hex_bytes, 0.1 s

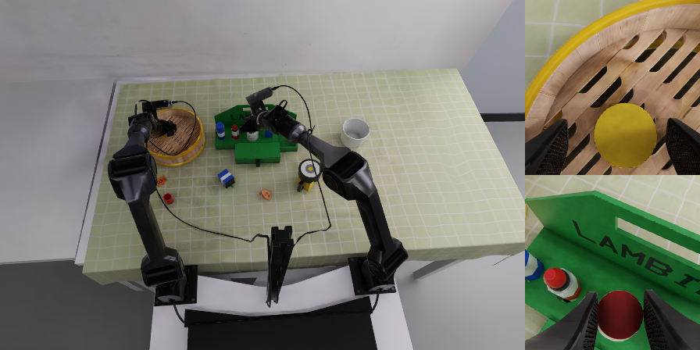R -35 879 694, -34 76 55, 86 0 52, 31. L -373 944 702, -8 87 50, 99 1 14, 67. Camera 991, 0 88 48, 100 0 0

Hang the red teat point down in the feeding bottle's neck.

800800800800800800FFF8068038018008008004E5
